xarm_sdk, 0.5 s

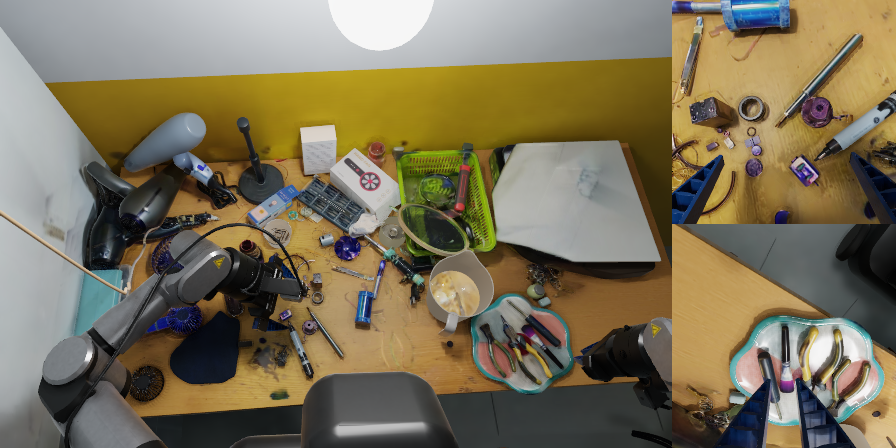R 234 -508 116, 12 8 -99, -56 83 0, 20. L 375 102 58, -8 -54 -83, -98 20 -3, 101. Camera 73 17 1111, 43 -2 -90, -3 -100 1
right.set_servo_cartesian([234.2, -508.2, 115.5, 179.9, 8.0, -146.0])
right.set_gripper_position(166)
left.set_servo_cartesian([374.7, 102.1, 57.8, -177.7, -33.3, -102.9])
left.set_gripper_position(850)

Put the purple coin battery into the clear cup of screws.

right.set_servo_cartesian([234.2, -508.2, 115.5, 180.0, 8.1, -146.0])
right.set_gripper_position(165)
left.set_servo_cartesian([404.9, 96.7, 61.3, -179.7, -16.2, -112.4])
